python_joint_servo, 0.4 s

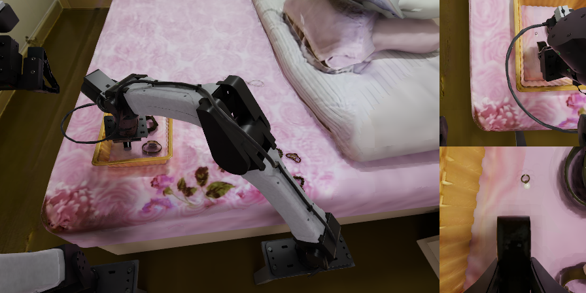R joints 52 141 122 -47 5 41, 367 195 53, 32 27 -91, 20 -96 -22, 21. L joints 13 77 97 -84 7 11, 273 288 313, 46 -2 -89, -2 -100 2, 98. Camera -68 14 569, 59 -14 -80, -14 -99 7
right.servo_j([0.909, 2.461, 2.133, -0.815, 0.081, 0.722])
right.gripper.move(0.021)
left.servo_j([0.219, 1.337, 1.696, -1.467, 0.122, 0.197])
left.gripper.move(0.098)

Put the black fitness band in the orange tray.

right.servo_j([0.919, 2.496, 2.105, -0.742, 0.111, 0.731])
right.gripper.move(0.017)
